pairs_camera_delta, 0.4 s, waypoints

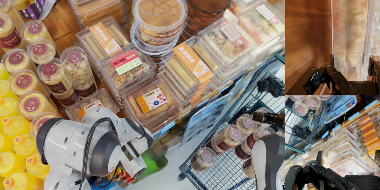R 422 70 827, 5 -6 100, -99 -10 4, 87. L -194 112 1223, -54 -60 59, -16 -61 -77, 53. Camera 1238, 0 -41 -91

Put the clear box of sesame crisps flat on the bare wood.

R: position x=+0 y=+0 z=+0 | L: position x=-5 y=+3 z=+14 rotation rx=+0.1 ry=+0.0 rz=-0.4 grip=-40
